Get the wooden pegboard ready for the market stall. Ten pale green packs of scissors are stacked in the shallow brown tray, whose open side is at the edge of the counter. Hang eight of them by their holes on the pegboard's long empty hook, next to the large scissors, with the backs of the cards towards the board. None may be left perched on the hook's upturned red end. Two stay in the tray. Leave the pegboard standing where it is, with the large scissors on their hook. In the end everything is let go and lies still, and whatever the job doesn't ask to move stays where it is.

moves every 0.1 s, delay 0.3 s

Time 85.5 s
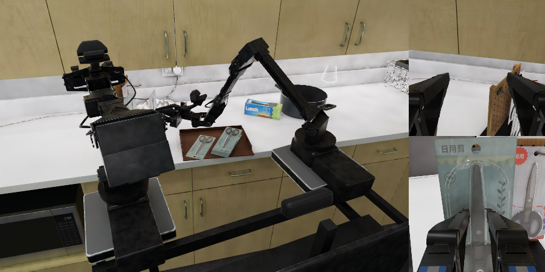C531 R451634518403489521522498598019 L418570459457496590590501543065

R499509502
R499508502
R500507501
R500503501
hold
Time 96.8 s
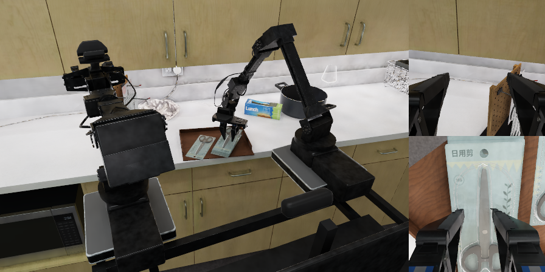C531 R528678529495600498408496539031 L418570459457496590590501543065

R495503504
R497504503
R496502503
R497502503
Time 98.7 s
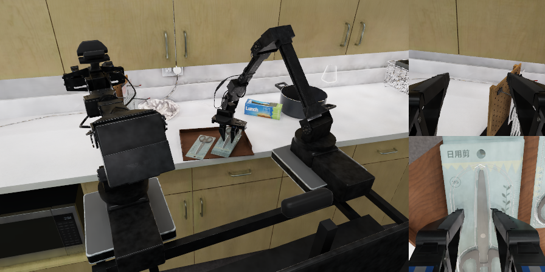C531 R527680529495600499408496540031 L418570459457496590590501543065

R500503501500500500488
R501502501500500500489
R501502501500500500494
R501502500500500500494
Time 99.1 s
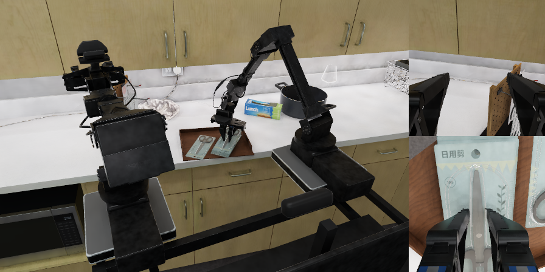C531 R526680530494600500408494540019 L418570459457496590590501543065

R501499500500500500494
R501496500500500500504
R501490500
R501484501
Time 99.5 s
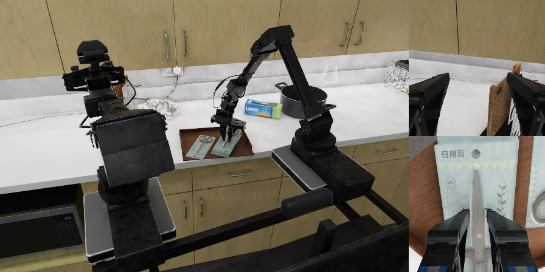C531 R526680530494600500408494540018 L418570459457496590590501543065

R501485501
R499486504
R499489505
R499490505
R499490505
R498490505
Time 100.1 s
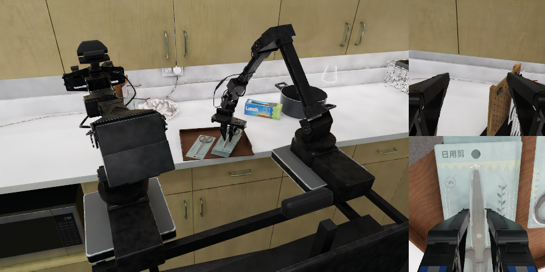C531 R527679529495600498408496539018 L418570459457496590590501543065

R499493503
R499496502
R500498501
hold
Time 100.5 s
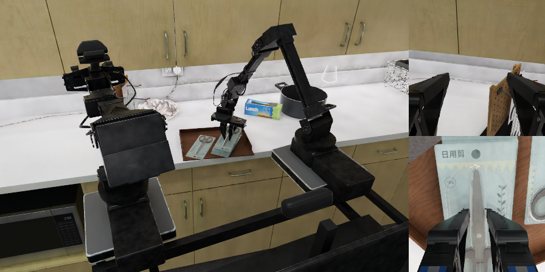C531 R526677529494600499408495539018 L418570459457496590590501543065

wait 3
R499492500498501502500
R499484499497503505500
R496478499495505509500
R495477499494507511500
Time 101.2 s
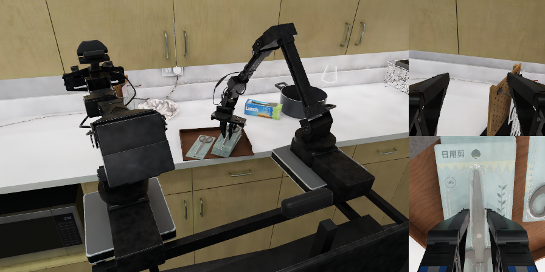C531 R526676530494600500408494540018 L418570459457496590590501543065

R492478497493508512500
R491479496493508513500
R488479495493508513500
R486479496493508513500
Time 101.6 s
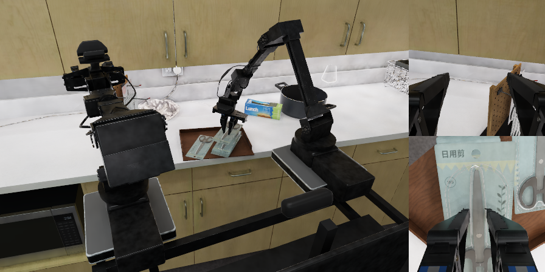C531 R525669530484598495412488546018 L418570459457496590590501543065

R484480494493508513500
R483481494493508514500
R482482494493508514500
R481482494492508514500
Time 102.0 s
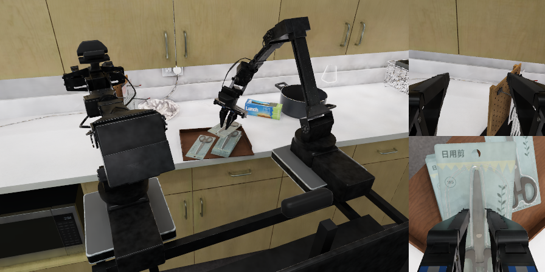C531 R521661528468594489420479556018 L418570459457496590590501543065

R479483494492508513500
R479483494493508513500
R477484494493509513500
R476484493493509514500
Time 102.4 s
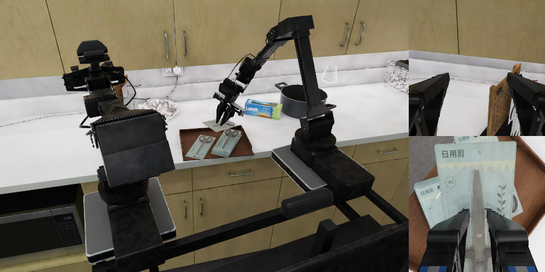C531 R515655527453587486430472565018 L418570459457496590590501543065

R475484493493508514500
R474485494493508514500
R473486493493508514500
R472486491492507514500
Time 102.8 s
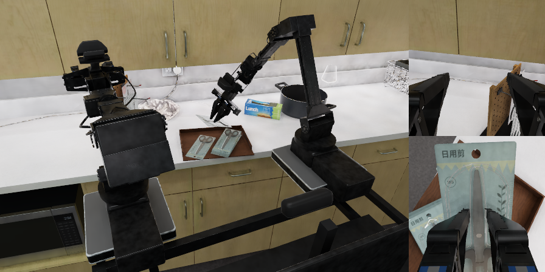C531 R508649525438577485442468575018 L418570459457496590590501543065

R470487490492507514500
R470488491492507514500
R470491490492507513500
R471493491492508513500
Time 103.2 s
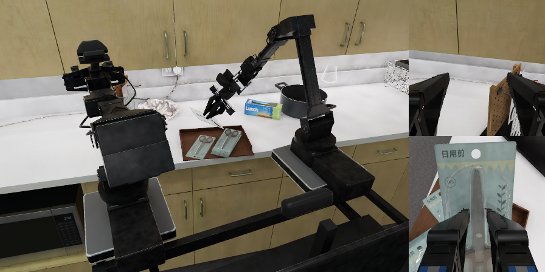C531 R500644523425565486455466583018 L418570459457496590590501543065

R471496490492508513500
R471498490491508513500
R472499490490507513500
R472499491490507513500
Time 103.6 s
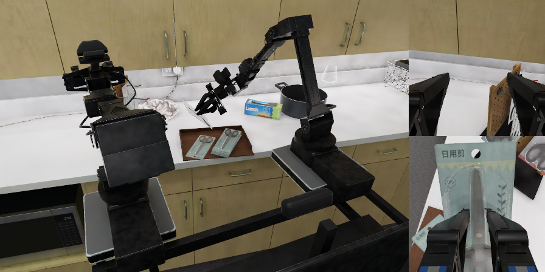C531 R491638522415551490469466589018 L418570459457496590590501543065

R472500491491508513500
R473501491491508512500
R474501492491508512500
R474501493491507513500
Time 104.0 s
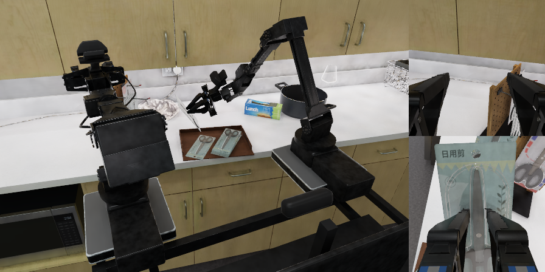C531 R482635520407536495483470594018 L418570459457496590590501543065

R475502494492508513500
R476503494492508513500
R476502495492508513500
R477502496492508513500
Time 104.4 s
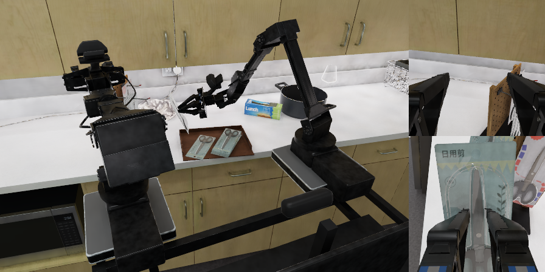C531 R473633518402521501496477597018 L418570459457496590590501543065

R478502498493508513500
R478501499493508513500
R480502499494507512500
R482501500495506512500
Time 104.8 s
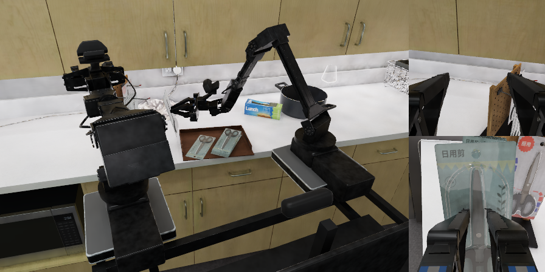C531 R466632517401507510509487599018 L418570459457496590590501543065

R485502501496505510500
R487503500496504508500
R485507500498503505500
R483509501
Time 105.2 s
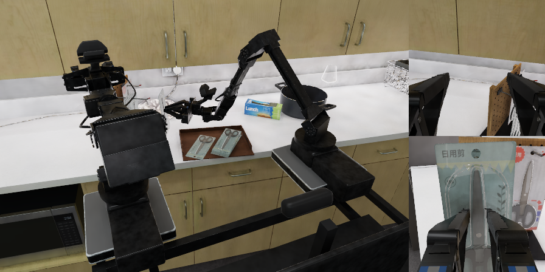C531 R461631517402495518518495598018 L418570459457496590590501543065

R486509499
R488509499
R489509499
R489509499
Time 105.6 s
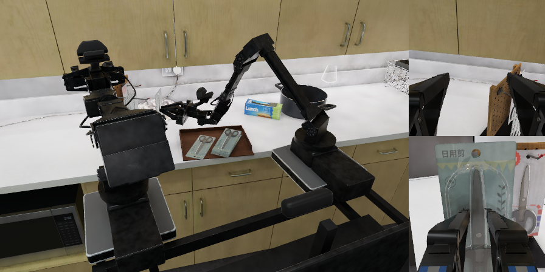C531 R456632518403489522523500597018 L418570459457496590590501543065

R489508498
R489508498
R490508498
R491508498
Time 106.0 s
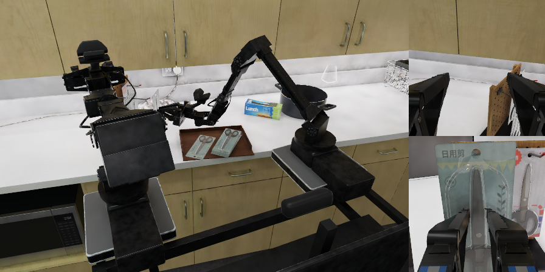C531 R454633518403489523523499597018 L418570459457496590590501543065

R491507498
R492506498
R494506497
R495505497
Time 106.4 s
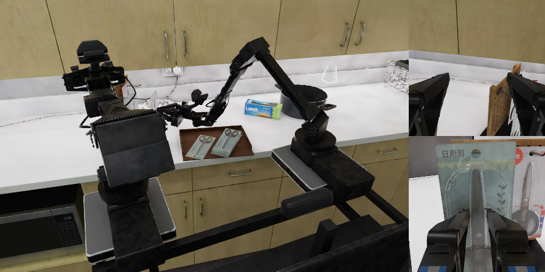C531 R452634519403489523523499597018 L418570459457496590590501543065

R496505497
R496505497
R496505497
R497503497
R498503499
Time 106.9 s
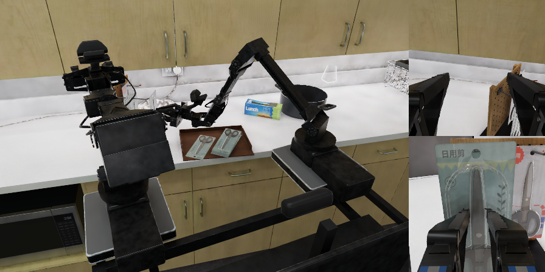C531 R451634519403489523523499597018 L418570459457496590590501543065

R499501500
hold
hold
hold
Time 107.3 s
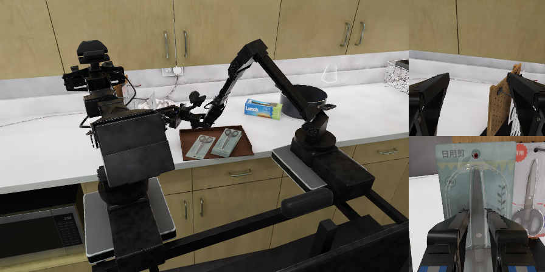C531 R450636518403489522522499597018 L418570459457496590590501543065

R498501501
R495501501
R494502501
R493503500
R493502500
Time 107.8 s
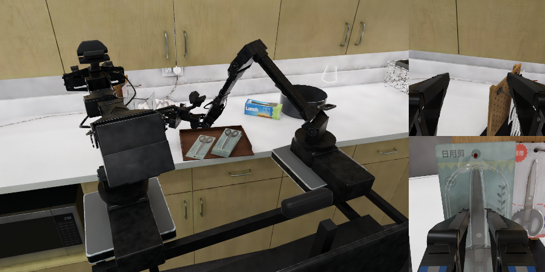C531 R450636518403489522522499597018 L418570459457496590590501543065

R494503501
R496502501
R498501500
hold
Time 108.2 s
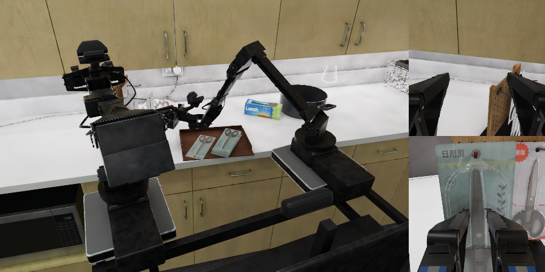C531 R448636519403488522522499597018 L418570459457496590590501543065

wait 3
R497502501
R493502501
R490503501
R488502501
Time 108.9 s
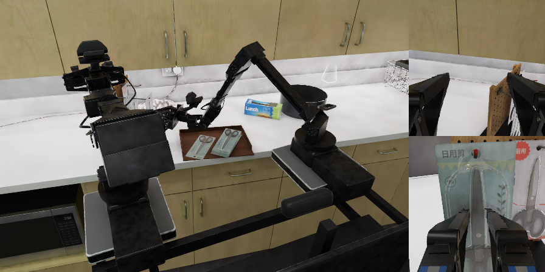C531 R447637519403489522522499597018 L418570459457496590590501543065

R484501502
R482500503
R482499503
R488498501
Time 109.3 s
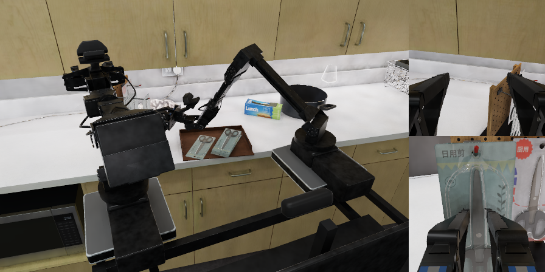C531 R443638519403489522522499597018 L418570459457496590590501543065

R490498502
R491499503
R490498502
R491498502
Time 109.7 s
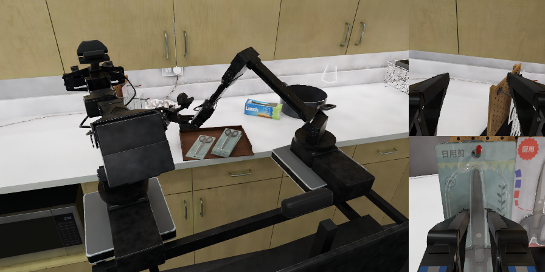C531 R438638520403489522522499597018 L418570459457496590590501543065

R491499501
R491498501
R493497501
R496498501
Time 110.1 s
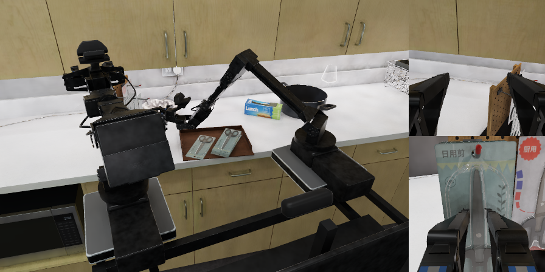C531 R435638521403489522522499597018 L418570459457496590590501543065

R498498501
R499498501
R499497501
R499498500
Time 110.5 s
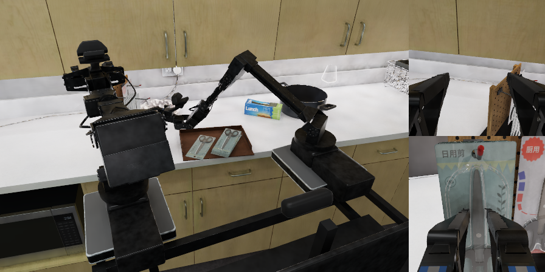C531 R433638521403489522522499597018 L418570459457496590590501543065

R499497500
R500498500
R500498501
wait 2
R500500500500500500514
R500500500500500500514
R509501499500500500510
R518502499
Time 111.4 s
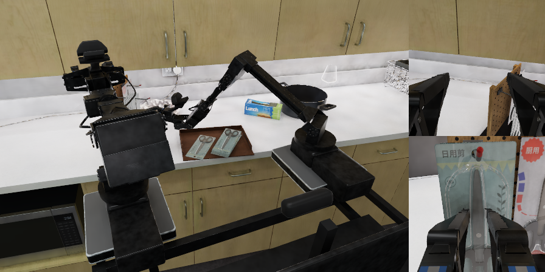C531 R433638521403489522522499597020 L418570459457496590590501543065

R531502498501498497500
R540498500503497495500
R543495503504497495500
R544498504507495491500
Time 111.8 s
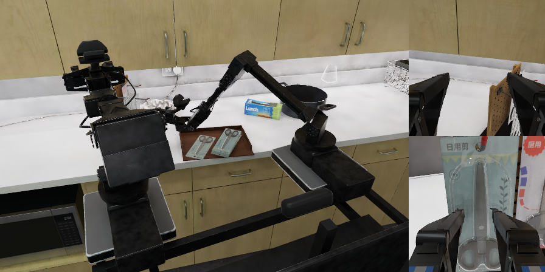C531 R436640519403490521521500598031 L418570459457496590590501543065

R543501502509492487500
R544503502510490484500
R545504502510489483500
R546506503510489482500
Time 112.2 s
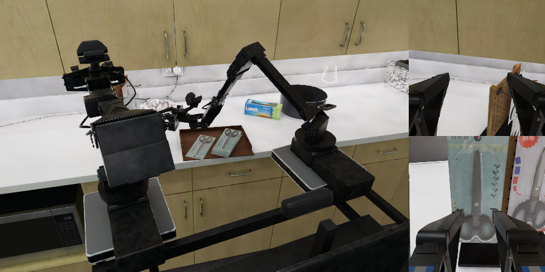C531 R447641519401496516517496599031 L418570459457496590590501543065

R546508502510489482500
R532506501506493488500
R532507501505494488500
R536510499506492485500
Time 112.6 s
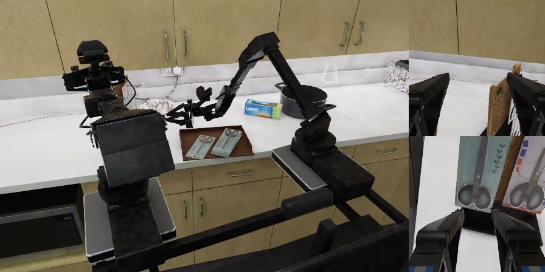C531 R463643520401516502499480598031 L418570459457496590590501543065

R529507501505494489500
R534507505506494488500
R539511503506492486500
R530508501505494489500
